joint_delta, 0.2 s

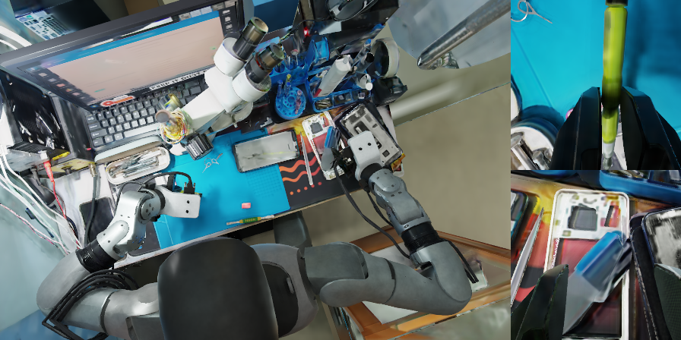R joints 36 -61 -14 -24 56 17 10, 180 -290 74, 69 13 -72, 18 -98 -1, 47. L joints -41 73 -55 -40 7 35 -59, 185 112 57, 4 -29 -96, -90 41 -16, 10. Camera 161 -55 851, 3 -3 -100, -28 -96 2

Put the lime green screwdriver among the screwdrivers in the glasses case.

R444526558381578613304484 L513538581654409440527490
